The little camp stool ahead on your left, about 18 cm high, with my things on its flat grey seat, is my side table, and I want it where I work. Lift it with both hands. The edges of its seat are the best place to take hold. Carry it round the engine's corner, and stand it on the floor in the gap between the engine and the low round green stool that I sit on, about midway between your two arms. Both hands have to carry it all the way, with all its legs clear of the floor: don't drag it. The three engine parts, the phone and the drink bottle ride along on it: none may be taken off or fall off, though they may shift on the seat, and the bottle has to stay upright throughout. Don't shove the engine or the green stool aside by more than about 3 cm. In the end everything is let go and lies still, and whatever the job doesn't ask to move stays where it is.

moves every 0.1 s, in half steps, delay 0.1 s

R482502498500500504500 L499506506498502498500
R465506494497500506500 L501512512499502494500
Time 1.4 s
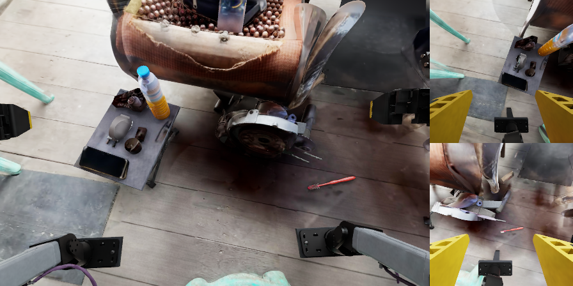C569 R599598311496587548600502504093 L392597300498586550600501503093

R437510488497502512500 L500524520497504490500
R421512484496504516500 L501534526496508485500
R422508482498506516500 L503536529498510482500
R424506483500510516500 L504536531500512480500
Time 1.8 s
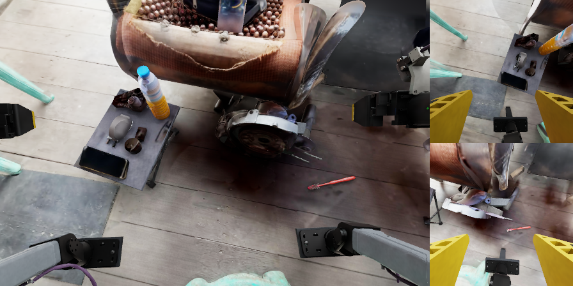C569 R588601310489589544599508507093 L391601302500588547600498503093

R423506485502512516500 L506532531502512480500
R421508490502514518500 L508532533502514480500
R444502495504514515500 L509524527504512482500
R446502499506514515500 L509526525502512482494
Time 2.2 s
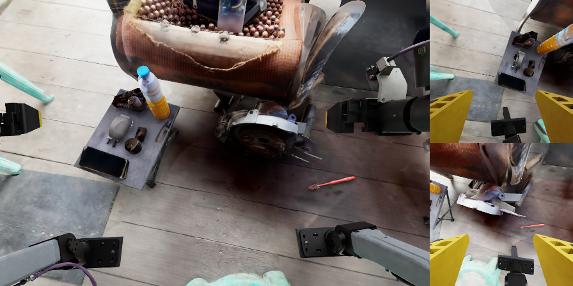C569 R574605307483590540598516507093 L391607305508589545600490501093

R439506501506514515500 L507528525502512482494
R422510498506510519500 L506534529500512480500
R441502503506510515500 L507528523502512482500
R443502505506512517500 L507528523502512480500
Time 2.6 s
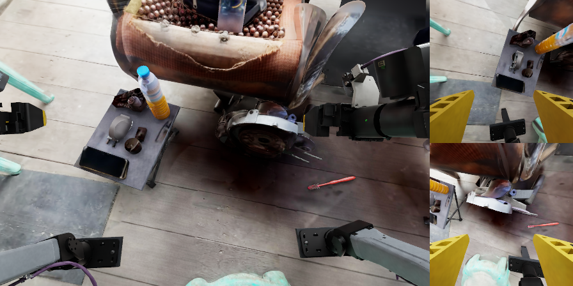C569 R563609305478590538597523504093 L390612308515589543599484499088

R437506508506512517500 L509526523502512480500
R421516504504510519500 L509534527501512478500
R439510507504510515500 L509528521500512480500
R438512513504512517500 L510530519502512480500
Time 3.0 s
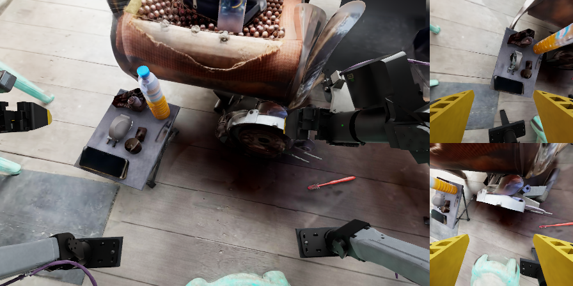C569 R553612304472588537596529503093 L390617310522589540597477496088

R432520516502512516500 L510528519503512478500
R416530514500510518500 L509534521501512476500
R434522516500508516500 L510528519500510480500
R433520518502510516500 L510530517500510480494
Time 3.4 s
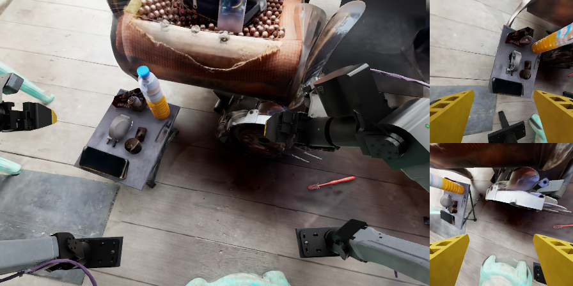C569 R542616304467587536593536500093 L389622313529588538595471494088

R427520519504510519500 L512530518503512478494
R412528513502508520500 L510536519501512476500
R430522514502506516500 L510530515501510478500
R431520518502508518500 L510530515501510478500
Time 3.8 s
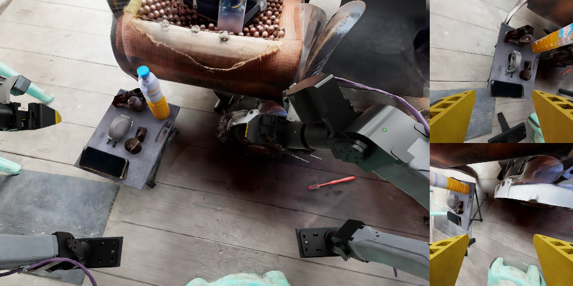C569 R532621304461585535591542497093 L389628315536586536593465492083

R425520519502508520500 L512528516501510476500
R411530515499506522500 L512536518499510474500
R426524513500506518500 L510528515501510478500
R426522513500506520495 L512526516501510478500
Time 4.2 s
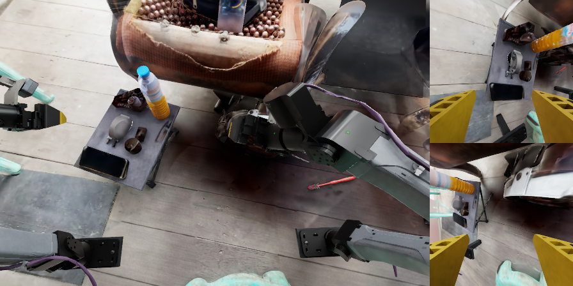C569 R522626305457583534588548494093 L389633318543584533590458490083

R420520514501506522495 L512524516503510476500
R408530513501504524500 L512528520501510474500
R424526511500502520500 L510520517503508476500
R424526513500502520500 L510516517503508478495
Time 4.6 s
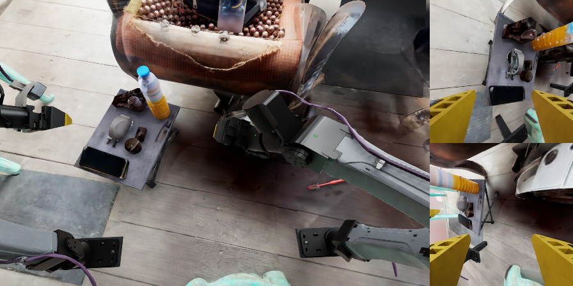C569 R512632306452581534584554492088 L389640319549582529587452488083

R420522514499504524500 L509512521505508476495
R406530513499502526500 L507518523503508474500
R423524507499502522500 L508514517503506476500
R422526509497502522500 L510516515501506476500
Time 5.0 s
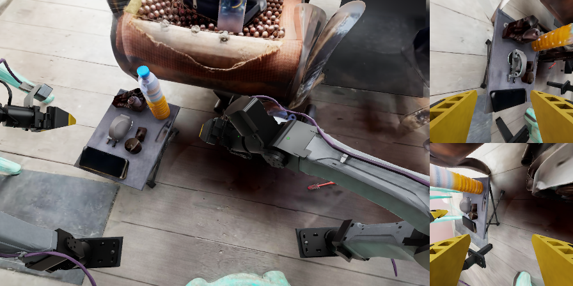C569 R502638308447578534580559489088 L389645322555579526583447486078

R420524512499502524500 L512514516503508476500
R407532515497500526500 L514520520501508472500
R420522510499500522500 L515514512499506474500
R418514512499500524500 L515514510499506474495
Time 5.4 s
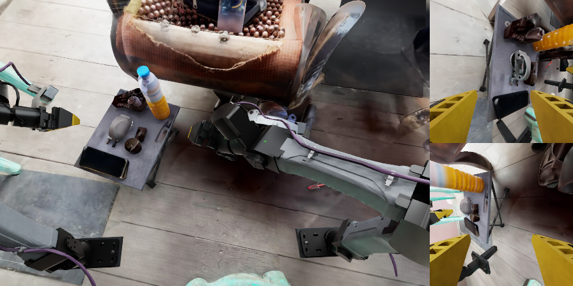C569 R493646310443576533576563486088 L389651325560576524580442484078

R409506517501500528500 L515514510499506472495
R398512524500500532500 L515518512498506469500
R413506519503498529500 L518514504494504471500
R413506519503498529500 L520514500492504471500
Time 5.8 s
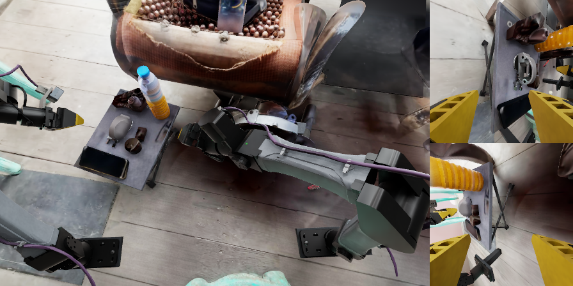C569 R484654311439573532572567483088 L389656328565573522576438481074

R408502525502500531500 L522510501494504469500
R402506528502500531500 L522514503494506469500
R415506520501498526500 L522512499492504471500
R427502517501498524500 L523506495492504471500
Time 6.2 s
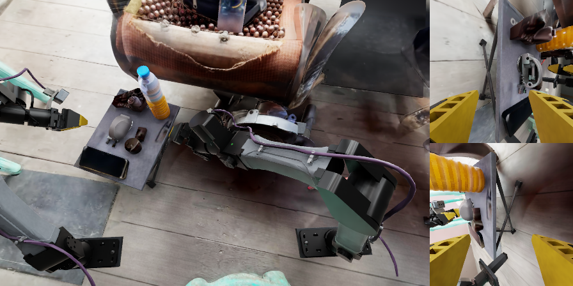C569 R475661315434568532566573481088 L389661330570569519571433480074

R436494516503498525500 L525500495491502473500
R439492517503498525500 L525496495493502473500
R444494513504496521500 L525496495491502475500
R450494512502496518500 L523494493491500475500
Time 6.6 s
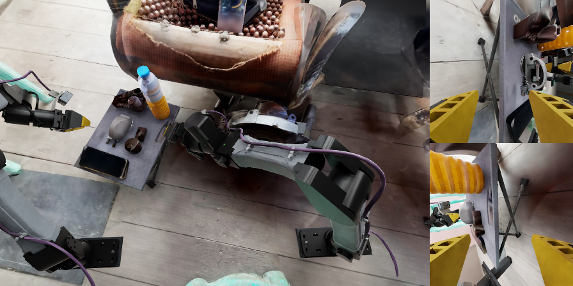C569 R469664317431565532561576479088 L389665330573566517568430479074

R454488510502496516500 L523492493493500477500
R458488511502498516500 L523490491493500477500
R460490511502498514500 L523492493491500477500
R462494511502498514500 L523494493491500477500
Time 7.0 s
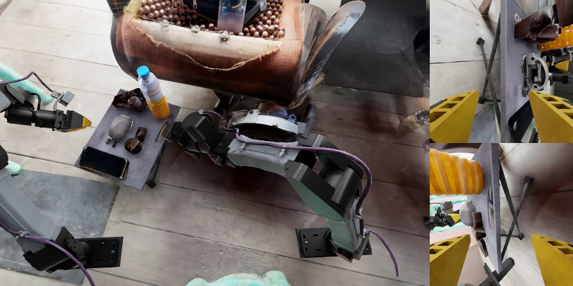C569 R466666319429562531559578479088 L390666331575565516567429478074

R465494510502496514500 L523494493491500477500
R469490508503496512500 L521490491491498477500
R471486506503496512500 L519486490491498479500
R473482507504498513500 L519482490493498479500
